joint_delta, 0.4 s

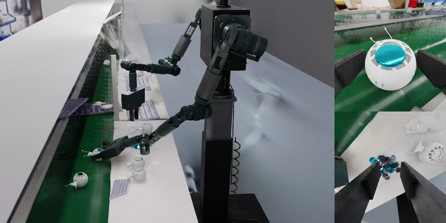R joints -62 89 55 -81 16 104 71, 482 -135 138, 0 -1 -100, -59 -81 1, 31. L joints -109 -101 146 -28 106 24 -133, 663 43 15, 82 -35 -45, -39 -92 1, 80. Torso joints 196. Base. Camera 434 1750 860, -7 -94 -34, -100 7 0

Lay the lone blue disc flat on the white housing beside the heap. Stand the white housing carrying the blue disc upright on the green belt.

R500500500500500500500499 L580551465323359485722500 B500500500
